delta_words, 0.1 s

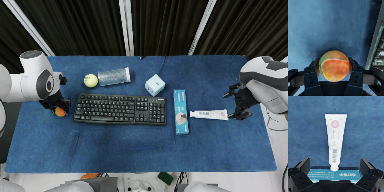R 367 744 261, -34 94 -2, 1 -1 -100, 85. L -396 843 268, -2 94 -34, 100 0 -5, 47. Camera 873, 1 92 38, 100 -1 0

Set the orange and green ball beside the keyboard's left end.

R right 0 L up 1 away 1 open 25
